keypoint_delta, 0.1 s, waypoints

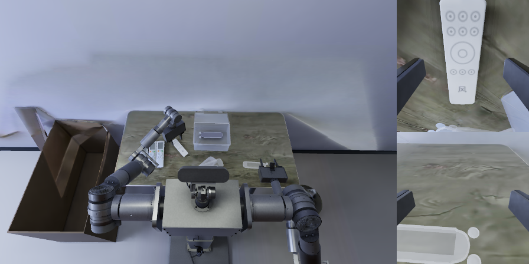R 449 1286 566, 2 36 93, 100 -1 -2, 80. L -138 1306 721, 9 99 -11, 78 0 63, 64. Camera 1370, 1 86 52, 100 -1 0

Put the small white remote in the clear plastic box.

R500498501500499500500499500 L499500500500501501500501501
